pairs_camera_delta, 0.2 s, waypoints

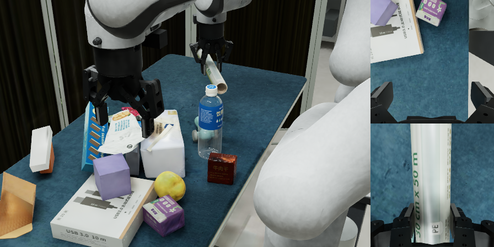R 82 -172 1440, 2 88 48, 99 -8 10, 35. L -104 6 791, 1 87 49, 88 22 -42, 85. Camera 703, 0 -87 -49

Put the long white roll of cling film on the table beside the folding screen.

R: position x=+40 y=+41 z=+22 rotation rx=+0.9 ry=-0.8 rz=+1.1 grip=-35
